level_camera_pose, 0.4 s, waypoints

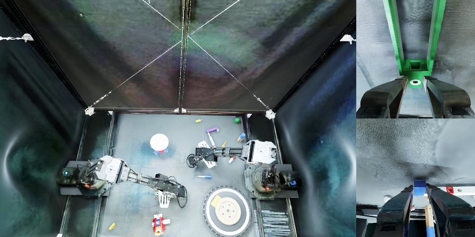R 237 1218 354, 47 87 17, -34 0 94, 18. L -96 1224 136, -40 91 1, 0 1 -100, 20. Camera 1238, 2 90 44, 100 -2 0
R559804339547587517466500594018 L476806284460591501500501400020

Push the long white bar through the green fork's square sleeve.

R559804338547587517466500594000 L477806283463593501499500400032
